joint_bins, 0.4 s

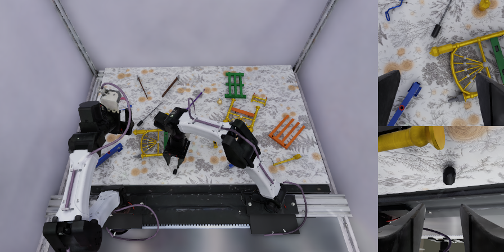R joints 58 131 111 -74 -14 73, 160 90 64, -23 9 -97, -27 -96 -2, 40. L joints 3 52 51 -35 14 9, 279 290 215, 80 -19 -56, -23 -97 1, 85. Camera -180 10 949, 51 2 -86, 0 -100 -2

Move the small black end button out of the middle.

129 130 112 142 128 131 120 128 128 128 128 128 128 255
